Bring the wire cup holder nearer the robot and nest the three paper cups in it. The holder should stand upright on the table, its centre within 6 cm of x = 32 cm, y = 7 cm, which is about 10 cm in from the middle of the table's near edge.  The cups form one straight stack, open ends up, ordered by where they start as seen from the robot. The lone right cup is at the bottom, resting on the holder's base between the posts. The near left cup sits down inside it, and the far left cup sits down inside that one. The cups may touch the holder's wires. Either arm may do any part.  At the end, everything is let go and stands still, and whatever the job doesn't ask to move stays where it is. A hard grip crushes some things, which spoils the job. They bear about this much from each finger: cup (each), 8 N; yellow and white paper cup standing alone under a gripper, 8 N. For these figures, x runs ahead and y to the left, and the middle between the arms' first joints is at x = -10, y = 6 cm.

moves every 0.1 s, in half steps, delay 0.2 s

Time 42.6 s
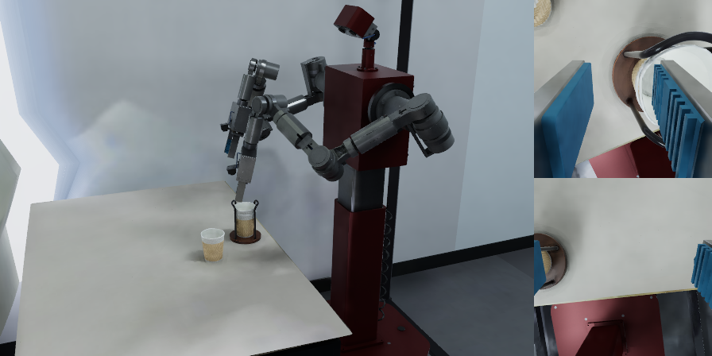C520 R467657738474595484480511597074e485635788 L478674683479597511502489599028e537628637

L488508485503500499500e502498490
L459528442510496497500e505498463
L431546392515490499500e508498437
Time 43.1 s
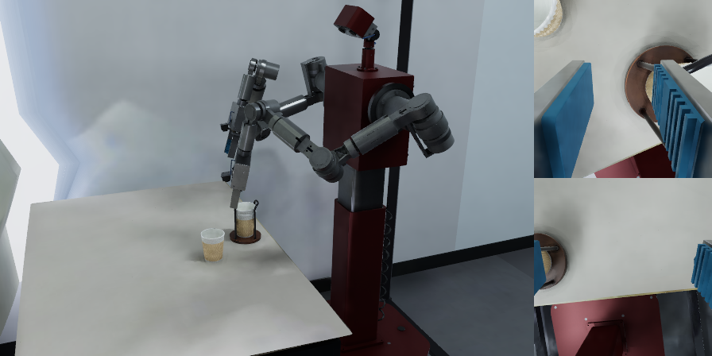C520 R467657738474595484480511597074e485635788 L472679674480597515500484599028e538628632

L456524399511486506500e512494455
L482506457505494504500e506498479
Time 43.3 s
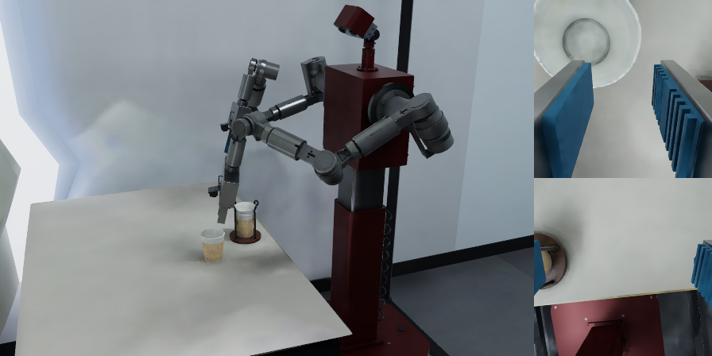C520 R467657738474595484480511597074e485635788 L464684659477595520495478597028e539627625

L496500492
hold
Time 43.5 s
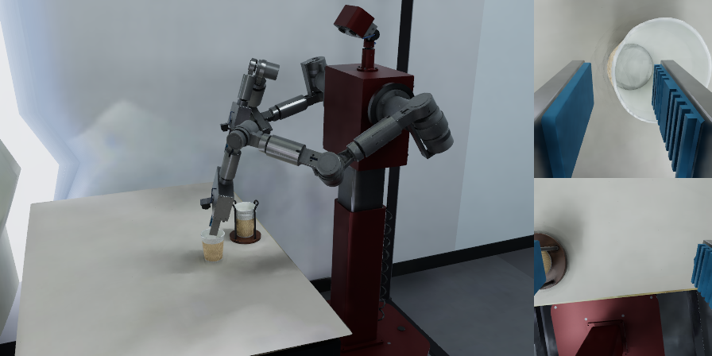C520 R467657738474595484480511597074e485635788 L460686649475594522491475596028e541627620

hold
hold
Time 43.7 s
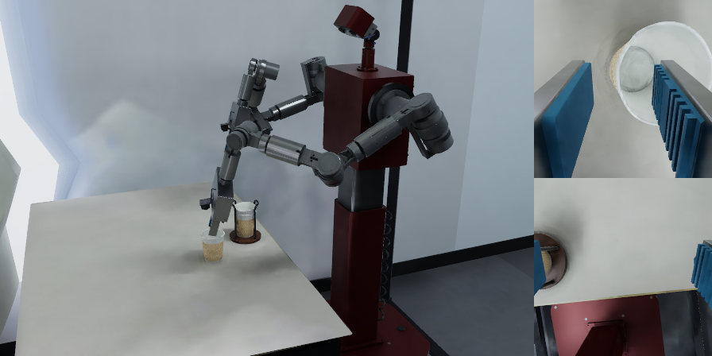C520 R467657738474595484480511597074e485635788 L460686649475594522491475596028e541627620

L499512504
L498524506
L498528506
L499528504
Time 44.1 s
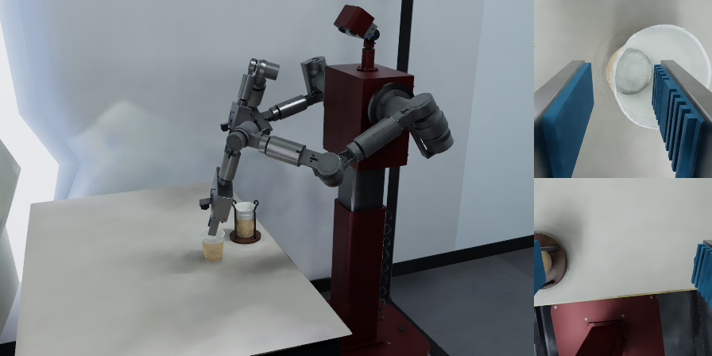C520 R467657738474595484480511597074e485635788 L459687650474594523491474596028e541627620

L499528504
L499528504
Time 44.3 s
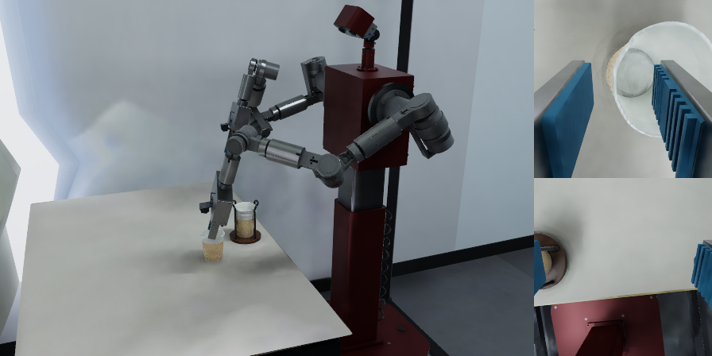C520 R467657738474595484480511597074e485635788 L459690650474594523491474596028e541628621

L500528506
L500526506
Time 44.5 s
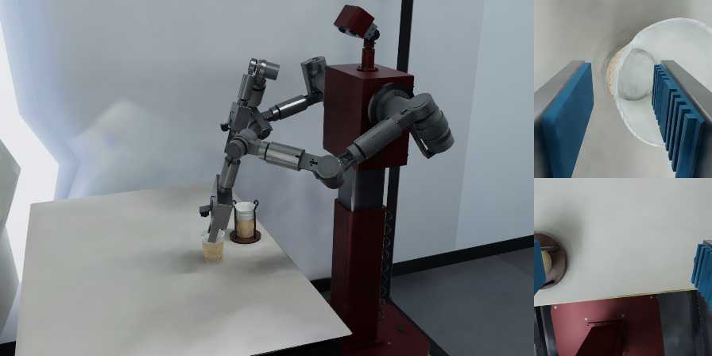C520 R467657738474595484480511597074e485635788 L459693651474594523491474596028e541629622

L499512502500500500478
L500502500500500500478
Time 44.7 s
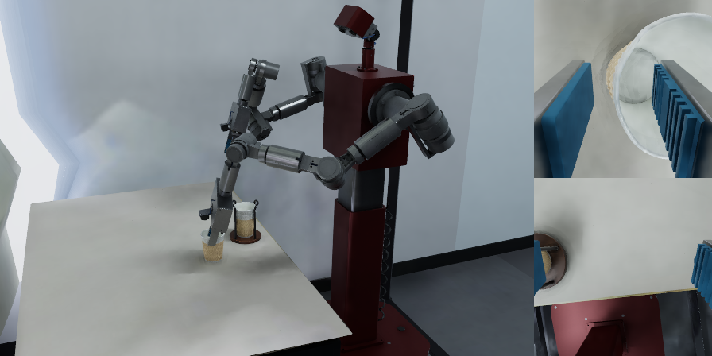C520 R467657738474595484480511597074e485635788 L459696651474594523491474596028e541630622

L500500500500500500494
hold
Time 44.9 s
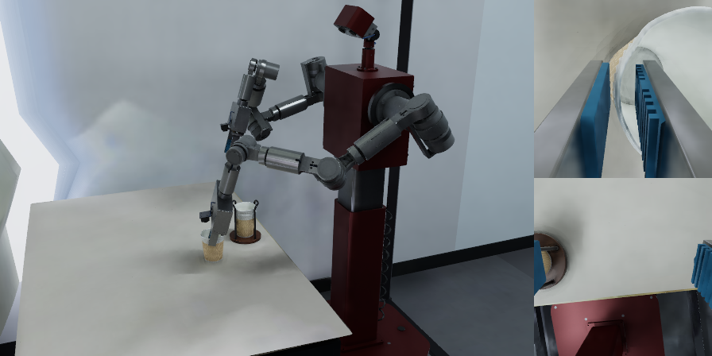C520 R467657738474595484480511597074e485635788 L459697652474594523491474596009e541631623

hold
hold
